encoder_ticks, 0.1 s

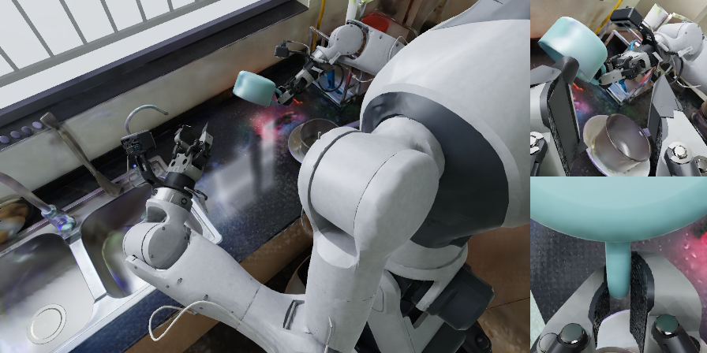R joints -56 -62 60 -92 -17 -13 65, 440 -26 176, 16 82 -56, 67 -51 -54, 11. L joints 103 -71 -123 -110 -20 -44 -68, 343 282 341, 59 -79 14, -69 -41 60, 37. Camera -65 440 813, 42 -34 -84, -63 -78 0
1413,1340,2729,1002,1855,1895,2792,11,3215,1243,651,800,1826,1550,1274,37

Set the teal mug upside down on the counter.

1427,1350,2720,1010,1805,1930,2793,0,3215,1243,651,800,1826,1550,1274,38
